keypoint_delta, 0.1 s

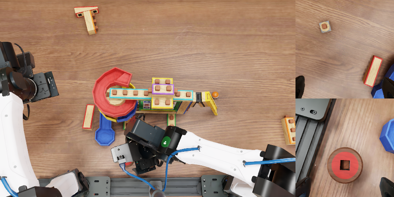R -37 819 68, -47 87 -15, -31 0 95, 75. L -306 689 243, -8 95 29, 95 -1 31, 83. Camera 910, 2 95 31, 100 -2 0

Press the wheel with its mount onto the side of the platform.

R502501501499500500500500500 L500500500504500502496500499
